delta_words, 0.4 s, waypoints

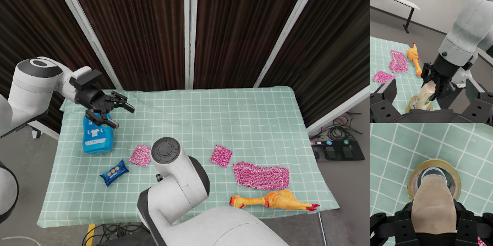R -46 764 141, 2 100 1, -93 2 -37, 38. L -209 577 293, 85 23 -47, -35 -42 -84, 85. Camera 890, -2 90 43, 100 2 0

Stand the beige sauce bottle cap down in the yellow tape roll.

R left 3 down 8 near 1 tipnear 1 tipleft 1 close 38 L right 0 tipaway 0
